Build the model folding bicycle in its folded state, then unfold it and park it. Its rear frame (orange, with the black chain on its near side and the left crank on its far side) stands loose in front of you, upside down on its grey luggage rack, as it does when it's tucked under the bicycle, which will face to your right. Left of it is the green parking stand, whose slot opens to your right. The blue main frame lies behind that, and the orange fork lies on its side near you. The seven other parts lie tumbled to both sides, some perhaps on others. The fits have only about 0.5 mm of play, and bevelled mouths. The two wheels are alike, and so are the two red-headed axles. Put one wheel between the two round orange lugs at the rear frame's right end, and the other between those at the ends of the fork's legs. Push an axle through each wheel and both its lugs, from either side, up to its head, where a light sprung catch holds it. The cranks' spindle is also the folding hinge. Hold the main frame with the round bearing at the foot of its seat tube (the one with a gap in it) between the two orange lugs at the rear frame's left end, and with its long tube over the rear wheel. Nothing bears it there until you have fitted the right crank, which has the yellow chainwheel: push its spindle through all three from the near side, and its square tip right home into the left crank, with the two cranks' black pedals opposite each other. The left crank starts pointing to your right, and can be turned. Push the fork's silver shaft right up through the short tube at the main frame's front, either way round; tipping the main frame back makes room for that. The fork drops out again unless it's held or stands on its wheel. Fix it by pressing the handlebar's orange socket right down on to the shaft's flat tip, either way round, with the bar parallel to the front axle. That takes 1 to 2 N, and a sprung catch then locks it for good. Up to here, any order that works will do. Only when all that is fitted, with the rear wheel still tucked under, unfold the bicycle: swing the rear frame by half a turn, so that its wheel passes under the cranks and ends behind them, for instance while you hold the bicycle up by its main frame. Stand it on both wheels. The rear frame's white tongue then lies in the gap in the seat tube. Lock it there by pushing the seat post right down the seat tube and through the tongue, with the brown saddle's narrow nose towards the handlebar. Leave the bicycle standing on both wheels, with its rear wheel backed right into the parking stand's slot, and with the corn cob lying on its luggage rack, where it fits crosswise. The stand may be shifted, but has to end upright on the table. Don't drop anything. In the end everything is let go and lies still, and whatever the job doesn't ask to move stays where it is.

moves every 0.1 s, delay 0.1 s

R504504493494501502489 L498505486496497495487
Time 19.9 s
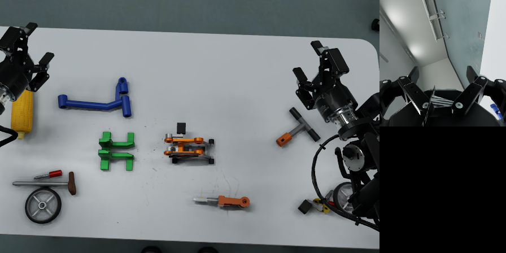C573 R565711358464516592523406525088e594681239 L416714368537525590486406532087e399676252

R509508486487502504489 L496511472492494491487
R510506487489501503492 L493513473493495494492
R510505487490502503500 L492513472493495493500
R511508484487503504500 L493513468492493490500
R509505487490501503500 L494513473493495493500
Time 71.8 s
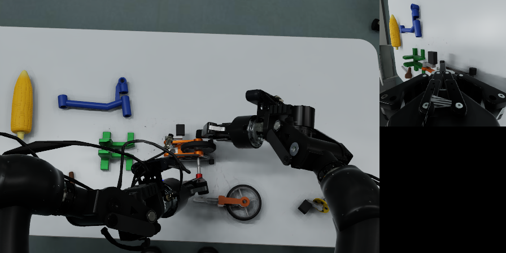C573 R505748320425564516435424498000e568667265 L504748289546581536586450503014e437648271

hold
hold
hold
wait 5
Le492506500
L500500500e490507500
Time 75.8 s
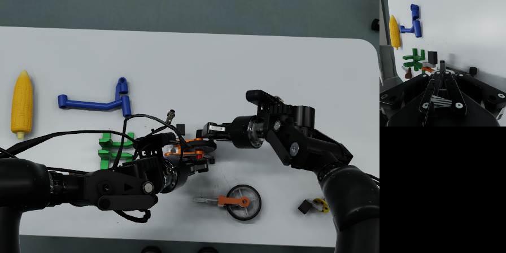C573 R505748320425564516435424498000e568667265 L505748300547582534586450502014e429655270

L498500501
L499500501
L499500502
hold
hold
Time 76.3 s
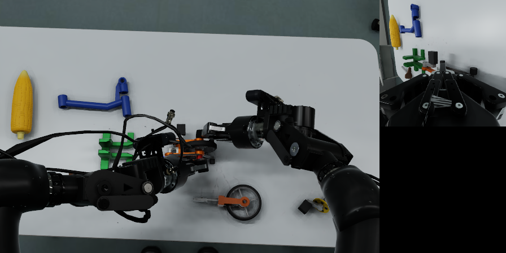C573 R505748320425564516435424498000e568667265 L505748300547581534586450502014e428656270

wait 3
L500500500
hold
R509493502 L500500500500500500514
R515487503 L500500500500500500509
R515487504 L500500499500500500506
R508493504 L499495495
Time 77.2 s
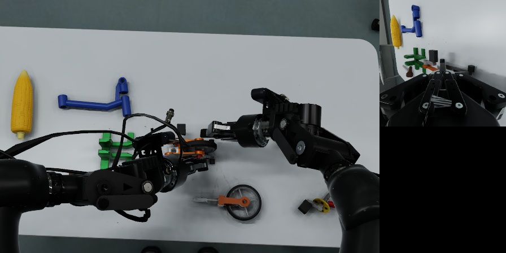C573 R508746320425564515435424498000e570665265 L504748301546581535587450502023e428656270

R503497502 L497491493
R501499502 L496490496
R501499502 L496492497
R501499502 L497493497
L497493497
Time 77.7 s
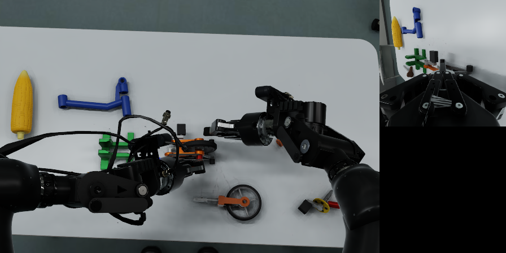C573 R509744321425564516435424498000e571664265 L502744299546581535587450502023e425653270

Re503504498 L497493497
Re503504498 L497492497
L499495498
L500498499
hold
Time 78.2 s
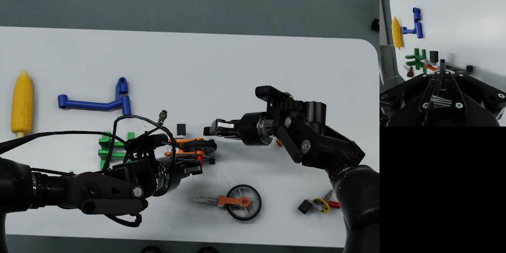C573 R509744321425564516435424498000e572665264 L501742298546581535587450502023e424651270

hold
hold
hold
hold
hold
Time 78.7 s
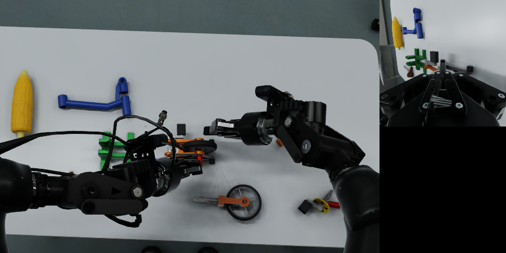C573 R509744321425564516435424498000e572665264 L501742298546581535587450502023e423651270

hold
L496492512498502497487
L492484524497503495487
L486480536498501495491
L490488523499500497500
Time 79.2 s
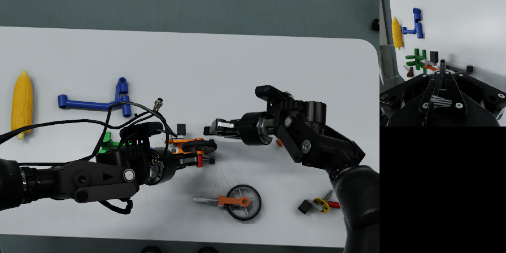C573 R509744321425564516435424498000e572665264 L500738303551581529584446501011e420650269

L490498525499500497489
L490505528496503495490
L485508536496502495500
L490507521498501497500
L496517515498501498500
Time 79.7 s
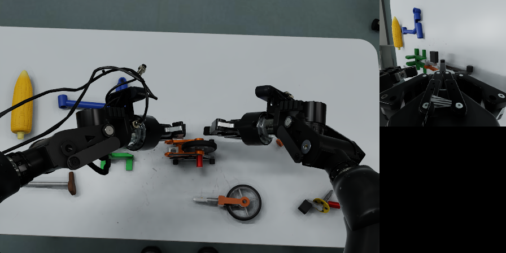C573 R509744321425564516435424498000e572665264 L494737318558578524580440501000e419652269

L500525514497502496500
L499521511
L503518502
L507517499
L508517498
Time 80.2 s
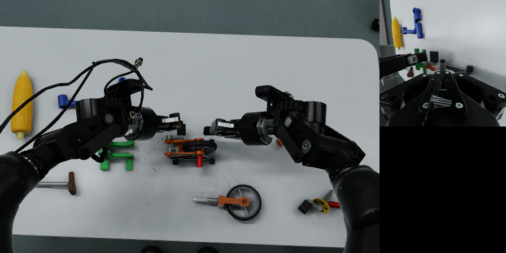C573 R509744321425564516435424498000e572665264 L494745324561576522577437501000e424660269

L510513497
L507508497
L504504497
L496490496
L491478494
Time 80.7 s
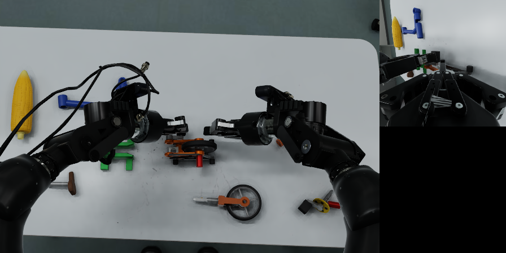C573 R509744321425564516435424498000e572665264 L497748322562576521578437501000e427663269

L492482500
L496493503
hold
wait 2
L501508502
L503515504
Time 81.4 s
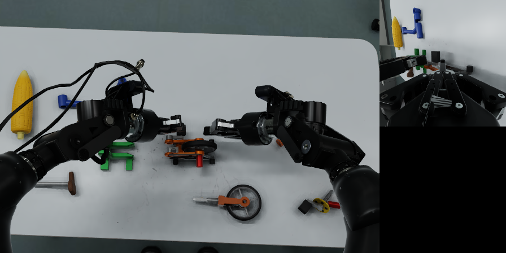C573 R509744321425564516435424498000e572665264 L495743322561576521578437501000e423658269

L506517500
L509515497
L506509498
L503505498
L496491496
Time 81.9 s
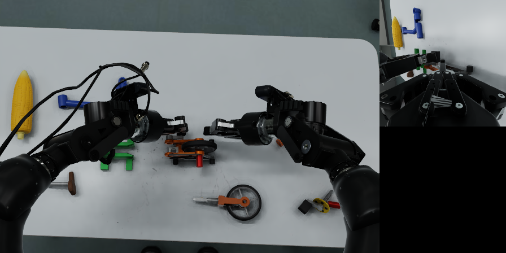C573 R509744321425564516435424498000e572665264 L497749323561576522577437501000e427663269

L491478493
L492481499
L495493503
hold
hold
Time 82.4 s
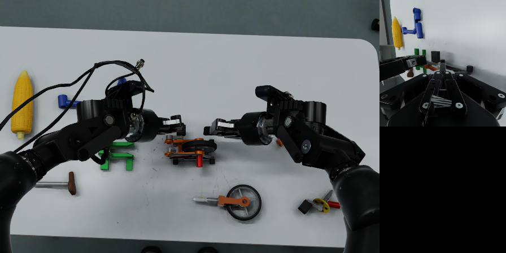C573 R509744321425564516435424498000e572665264 L495743322562576521578437501000e423659269

hold
L502508502
L503515504
L506517501
L508515498
L507509497
L504504497
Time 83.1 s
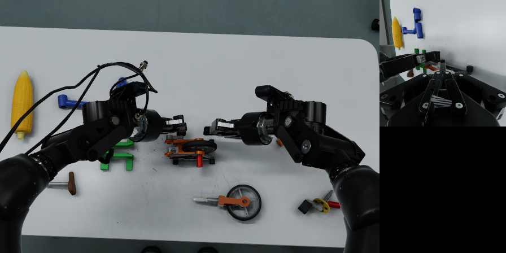C573 R509744321425564516435424498000e572665264 L496748323561576522578437501000e426662269

L497489497
L491477495
L492481500
L496493503
L500499500
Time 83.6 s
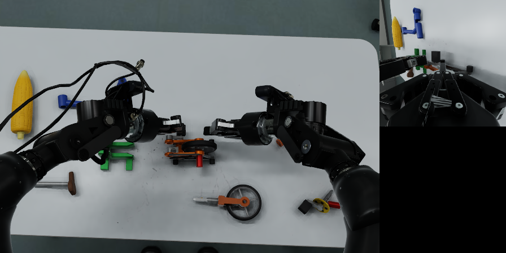C573 R509744321425564516435424498000e572665264 L495743322562576521578437501000e423658269

hold
hold
hold
hold
R505486497497503495514 L493497503503498505514
R510473493495506491508 L486493505506496509509
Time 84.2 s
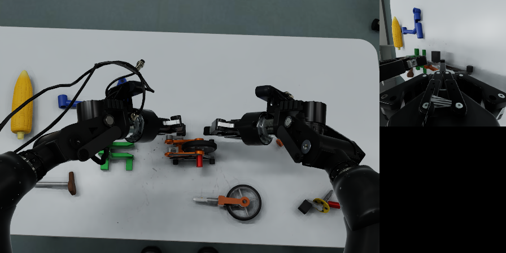C573 R510744320426566516433425500001e573663264 L494743322560577522579438501001e423658269

R508468496497505493506 L489492503505497508505
R513473493497505492506 L487494504505497508505
R519475488496506490506 L483496505506496510506
R518477489496505492500 L484496504505496508505
R520481488497506493508 L484498504505497508509
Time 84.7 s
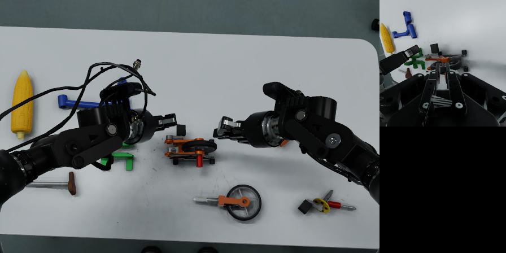C573 R517732315440578516423438514013e582646261 L487740325545582535587451502012e421651269

R525485484497507491508 L481500506506497509508
R527486482497506491505 L482500506505497509505
R527489482497506492509 L481502505505496509515
R529493481497507492508 L481503506506496509515
R529494480497507492505 L482505504505497509509
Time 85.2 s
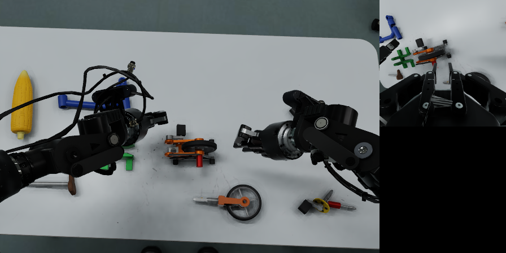C573 R530727306455588517417452528025e589634254 L477740328529584546594465505029e421648269

R529496480498507492500 L483506504504497510500
R529499480498507492500 L483507504504497510500
R529501479497507493500 L484507505505497509500
R529504479498507493508 L485509504505497509500
R529506479498507492508e504487488 L486512503504497509500e520501504
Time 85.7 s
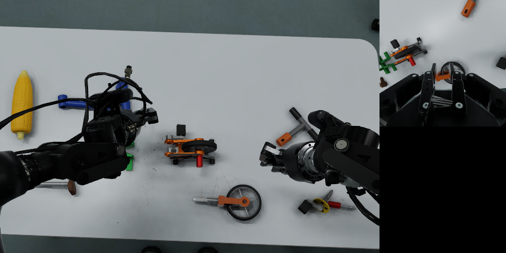C573 R545727295470594517415466541029e595628246 L466743332511582556598481510034e424648270

R528507479498507492505e501486491 L486513502504497510500e523501504
R526509482499507492500 L491509505505498510500
R525513482499507492500 L492512503504497510500
R525515481498507491500 L491515502504497510500
R523520481498508491500e492497508 L497510499502499505500
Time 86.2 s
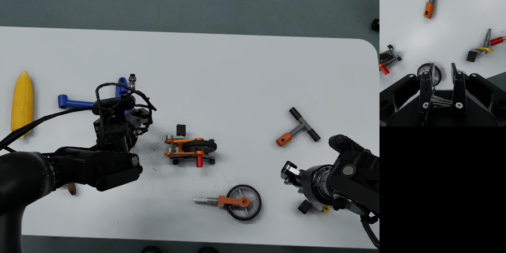C573 R560733285488598517418481553035e597625242 L458748335492577563599497516034e432651271

R520523483499508491500e487499515 L502505498e511499501
R515520486499506492500 L502502499e510495501
R508513490499503495500 L505499501
R505513493499503496500 L503499501
R504515495499504496500e485504517
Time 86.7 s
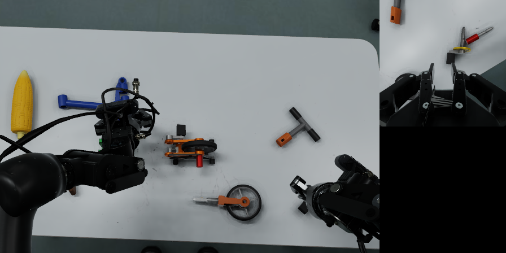C573 R569742279503599516423492563035e594626247 L458750334489576564599500517034e437652271

R503515495499503496500e484504517
R503511498500501496500
R502509498500502497500
R501508497499502498500 Le507496500
R501507498499502498500 Le507496500
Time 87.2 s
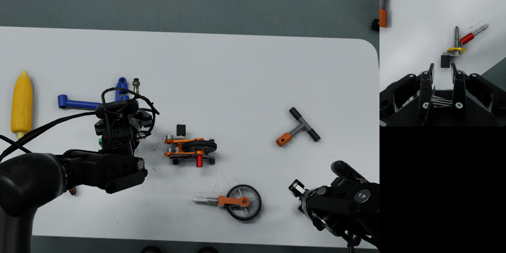C573 R571747277509598515426497568035e589629253 L458750334489576563599500517034e437652271

R502507498e490503509 L503498501
R501507498500501498500e489503509
R501504500 L498501499
R500502500
hold
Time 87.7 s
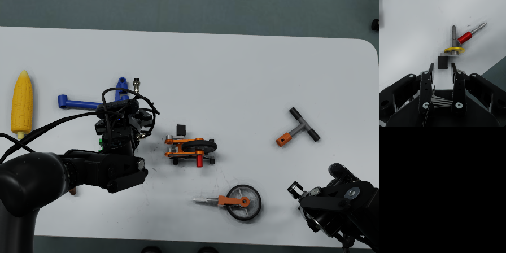C573 R571750276513598514428499569035e586630256 L458750334489576564599500517034e438651271

hold
hold
hold
R500508500 L500507503
R501514501 L499512506
R501515500 L498515504
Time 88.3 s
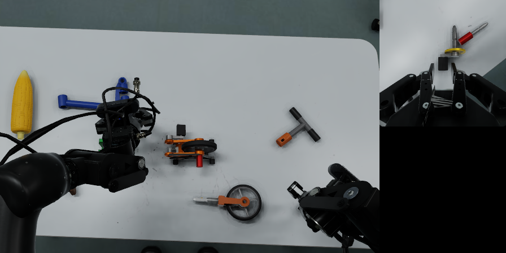C573 R572752277513598514428499569035e586632256 L458751335490576564599499517034e439652271

R500512500 L499513503
R499509500 L499510502
R500507501 L499508502
R500507501 L499508502
R500507501 L499509502
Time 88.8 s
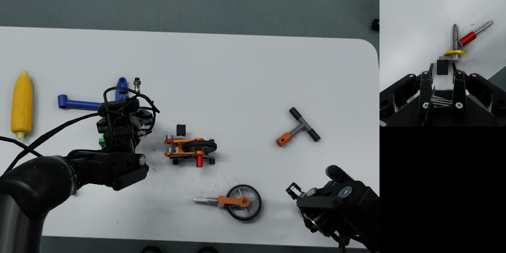C573 R572757277513598514428499570035e585636258 L458756337489576564599499517034e440657270

R499507500 L499508502
R499505500 L499506501
R499503500 L499504501
R499501501500500500474 L499503500500500500474
R499500501500500500474 L499502499500500500474
